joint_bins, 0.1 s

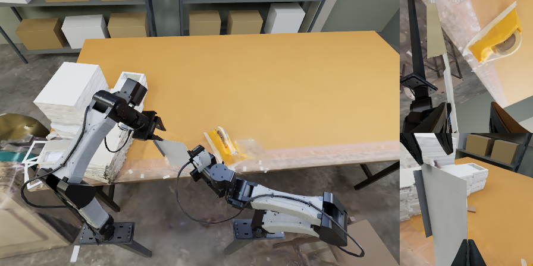R joints 65 57 34 14 29 -6, 218 -30 270, 80 59 -14, 60 -78 17, 1. L joints -29 97 117 -87 26 -102, 274 77 317, 10 -54 -83, 91 -29 30, 36. Camera -157 -36 947, 57 -4 -82, -3 -100 3

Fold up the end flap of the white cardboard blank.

128 128 128 128 128 128 0 128 127 125 131 128 127 95
